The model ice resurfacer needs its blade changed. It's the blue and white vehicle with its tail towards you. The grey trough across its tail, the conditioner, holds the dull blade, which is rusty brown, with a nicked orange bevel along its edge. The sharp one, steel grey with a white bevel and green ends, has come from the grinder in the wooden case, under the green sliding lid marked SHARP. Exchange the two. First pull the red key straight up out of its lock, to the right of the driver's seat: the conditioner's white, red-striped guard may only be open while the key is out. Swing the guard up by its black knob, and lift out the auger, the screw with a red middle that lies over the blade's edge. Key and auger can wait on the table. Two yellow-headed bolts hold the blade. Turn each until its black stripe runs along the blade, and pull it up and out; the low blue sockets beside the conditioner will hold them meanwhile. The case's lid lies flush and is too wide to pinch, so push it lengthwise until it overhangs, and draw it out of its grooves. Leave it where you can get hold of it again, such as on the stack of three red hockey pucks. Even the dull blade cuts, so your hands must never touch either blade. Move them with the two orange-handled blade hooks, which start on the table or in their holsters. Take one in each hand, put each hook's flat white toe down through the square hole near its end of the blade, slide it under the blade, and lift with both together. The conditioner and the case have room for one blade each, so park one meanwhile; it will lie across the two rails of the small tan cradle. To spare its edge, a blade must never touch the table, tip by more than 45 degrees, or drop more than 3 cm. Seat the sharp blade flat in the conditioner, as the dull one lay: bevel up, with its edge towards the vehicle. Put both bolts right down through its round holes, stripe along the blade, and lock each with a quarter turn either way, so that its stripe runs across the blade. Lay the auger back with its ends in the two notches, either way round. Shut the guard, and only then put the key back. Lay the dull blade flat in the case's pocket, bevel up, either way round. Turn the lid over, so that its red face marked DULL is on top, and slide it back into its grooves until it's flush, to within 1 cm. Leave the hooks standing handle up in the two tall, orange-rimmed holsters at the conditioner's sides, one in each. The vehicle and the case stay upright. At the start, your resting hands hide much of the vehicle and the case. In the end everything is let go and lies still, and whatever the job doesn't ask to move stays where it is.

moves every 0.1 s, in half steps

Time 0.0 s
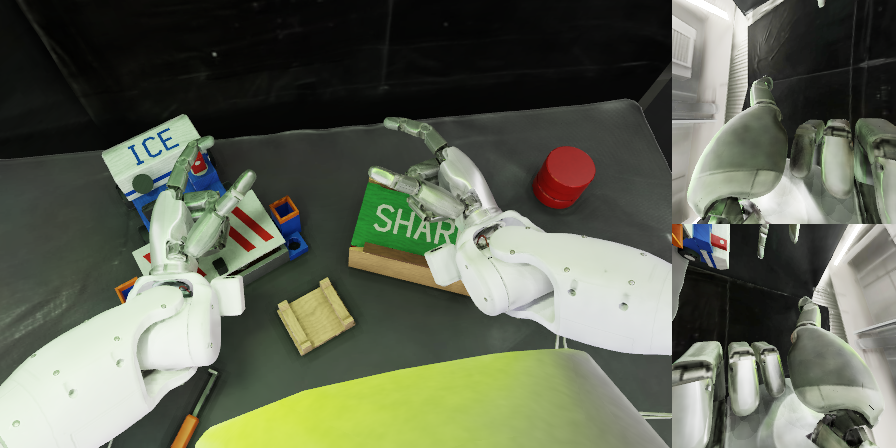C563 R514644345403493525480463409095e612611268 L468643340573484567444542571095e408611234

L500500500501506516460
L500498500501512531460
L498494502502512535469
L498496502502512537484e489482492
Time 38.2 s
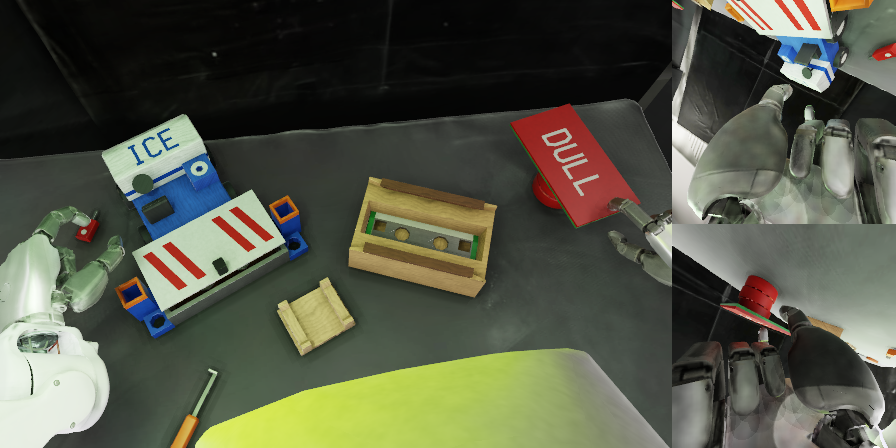C563 R603675336469564570524577440036e632618227 L423654321526563573414481547037e395585217

R509500473e504498474
R505500485e498508477
R503484484
R505460481
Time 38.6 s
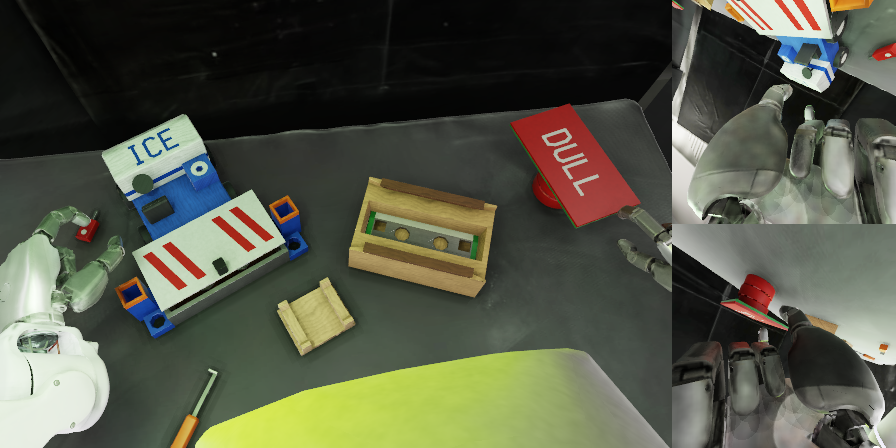C563 R605672332469564570524577440036e633615223 L423654321526563573414481547037e395585217

R504450489
R499446496e515468480
R484458501484496499500e514468490
R469474501467494501500
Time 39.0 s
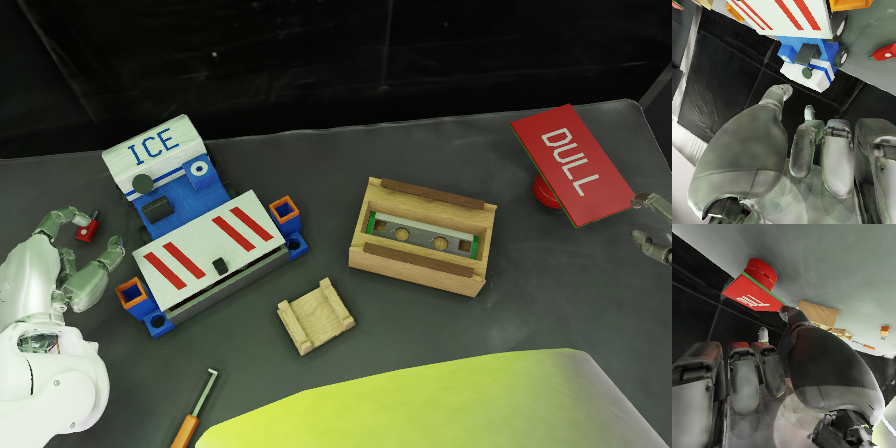C563 R603662332468570564525571434036e637607221 L423654321526563573414481547037e395585217

R479484503480496499500
R494498499
hold
hold
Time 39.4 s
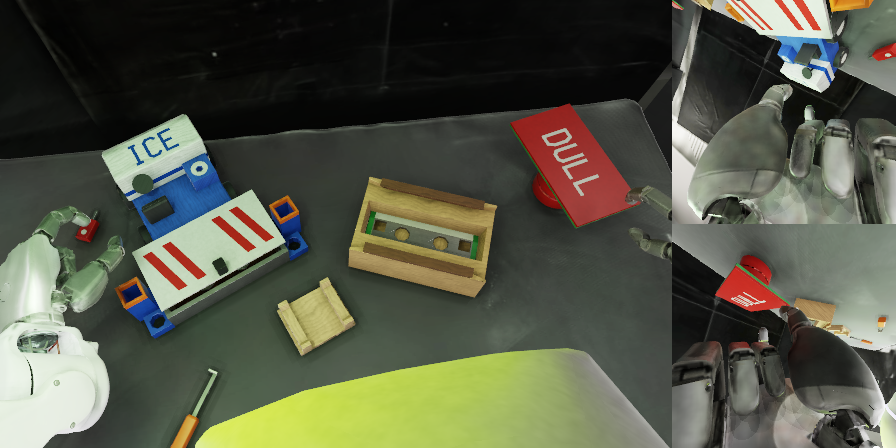C563 R602661332468573560526568431036e639603223 L423654321526563573414481547037e395585217

hold
L504502501e501502504
L518504503502506502500e501506506
L535506506501514506500e503514509
L552512505501518508500e503520509
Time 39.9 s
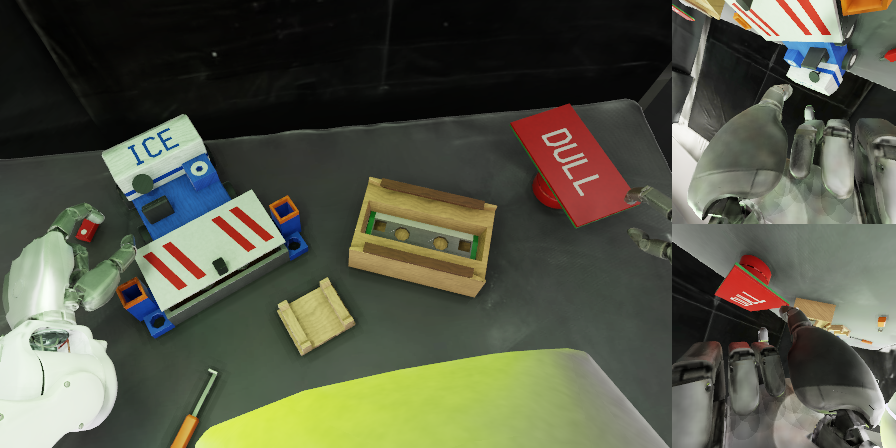C563 R601661332468573560526568431036e639603223 L429655322529563572418478552037e396587218

L562516502501522508500e504528511
L573520502500526510500e505532509
L577522499502528512500e507540509
L578524495504526513500e507544505
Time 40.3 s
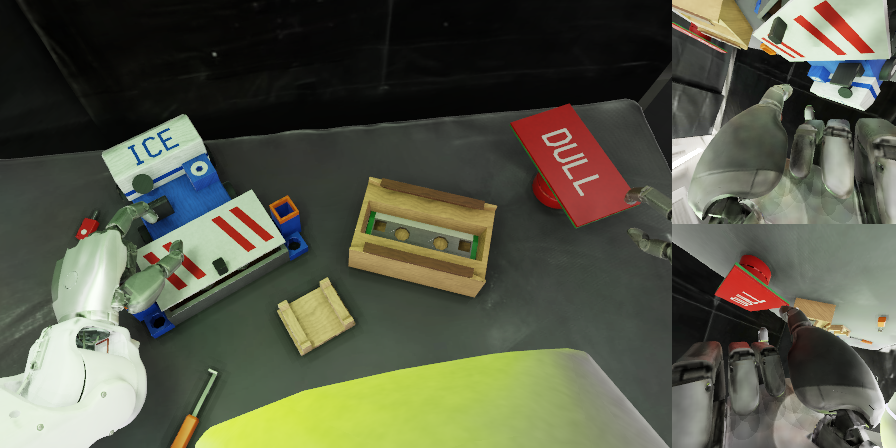C563 R601661332468573560526568431036e639603223 L443658323536565567430472565037e397593220

L576524493504524513500e510548502
L571526490506524515500e511552496
L561526486505520517500e512554490
L549526484505516517500e513552484
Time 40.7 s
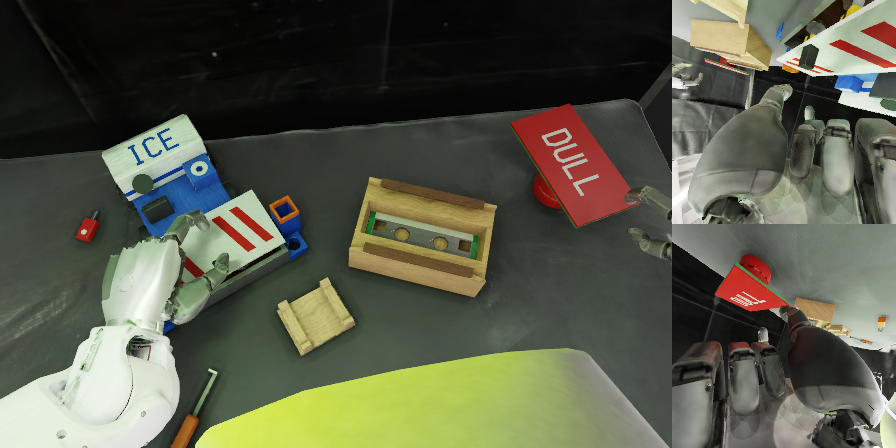C563 R601661332468573560526568431036e639603223 L459662321540566563448459575037e399605219

L537526486507512517500e514552480
L523528486507508519500e514550476
L511528486505504519500e513544472
L500526486503500517500e513540470
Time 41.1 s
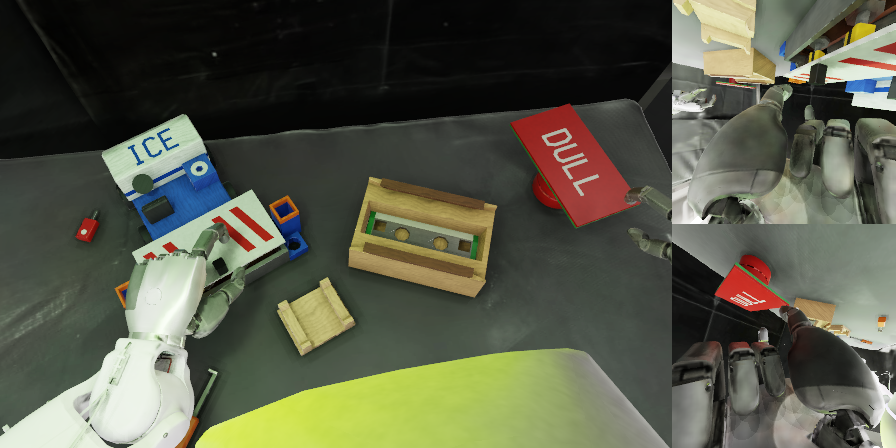C563 R601661332468573560526568431036e639603223 L463667319534568565458449575037e402615214

L492524487503498517500e513534470
L488524488503498517500e511528471
L486520489502496512500e510522475
L487516492501496508500e507516481
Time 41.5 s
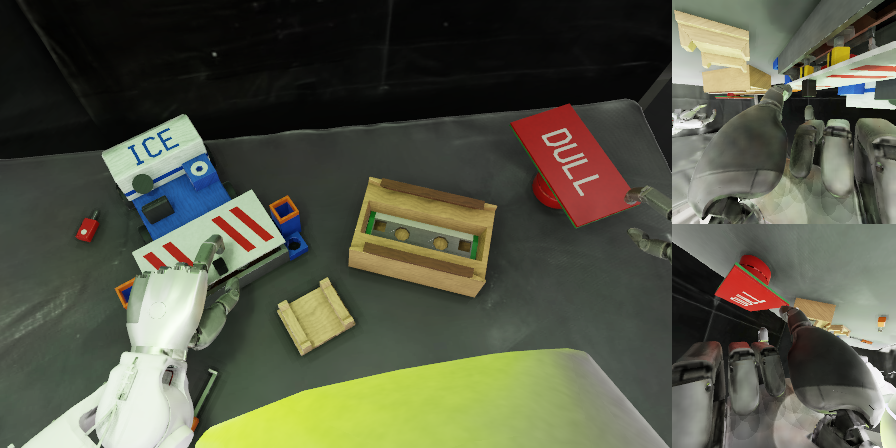C563 R601661332468573560526568431036e639603223 L460671317524570567463442573037e404621208

L493510495501498506500e504508489
L498504498e501502496
hold
hold
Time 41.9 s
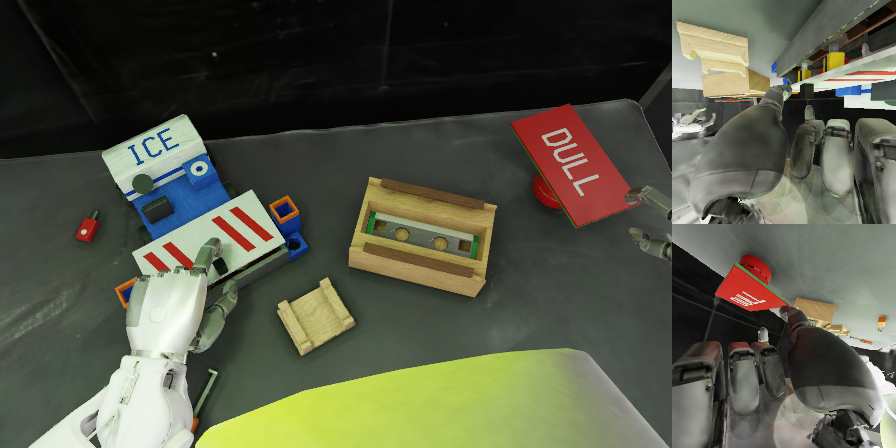C563 R601661332468573560526568431036e639603223 L460672316522570568464441572037e405622207

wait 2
L495510505
L492518513
L494516511
L494516511
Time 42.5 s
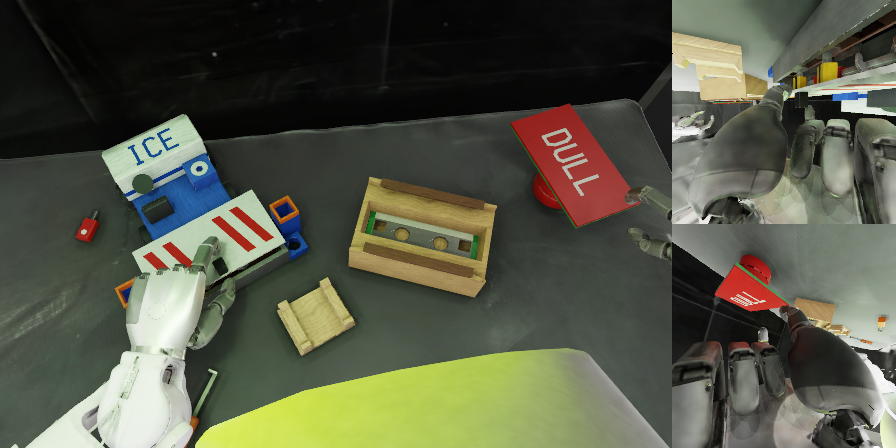C563 R601661332468573560526568431036e639603223 L458675318522570568464441572037e406624208

L494520513e514522498
L496514510e515522494
L497512508
L494510513
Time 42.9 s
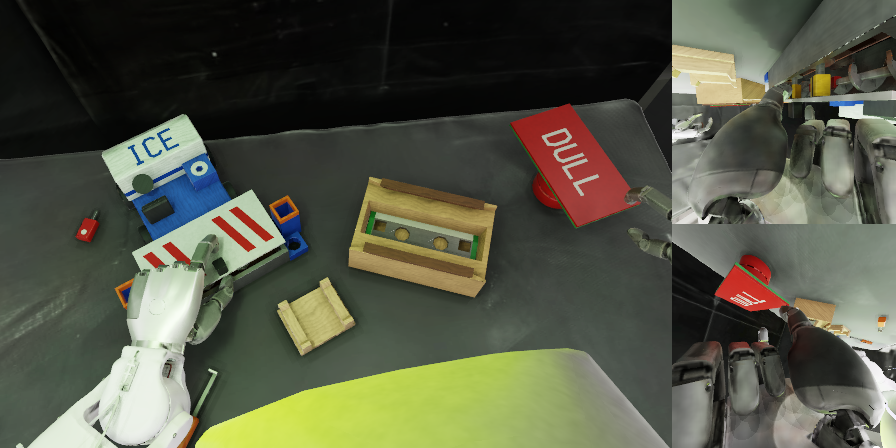C563 R601661332468573560526568431036e639603223 L457678320522570568464441573037e408627208

L494504513
L494500511
L497488506498500498496
L502476500494500497500
